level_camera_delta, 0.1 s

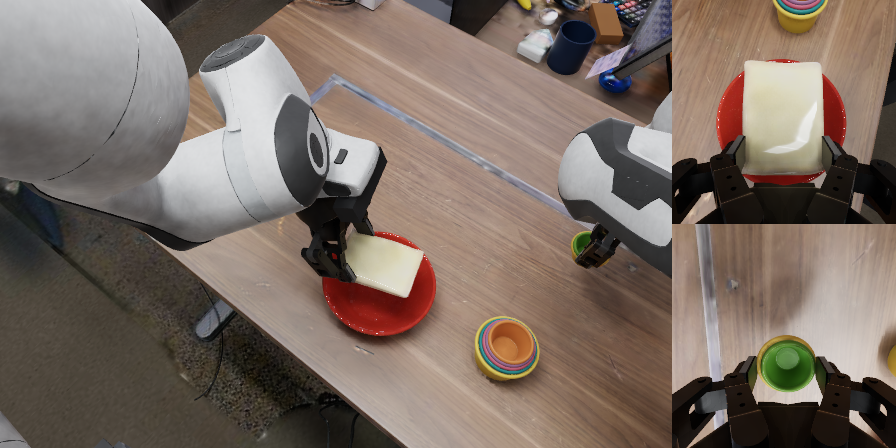R 370 679 375, -1 100 2, -59 1 -81, 51. L 34 666 352, 39 90 -17, -37 -2 -93, 63. Camera 782, 1 86 51, 100 -1 0

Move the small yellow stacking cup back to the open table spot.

R466526553498504500483 L500500500500500500482
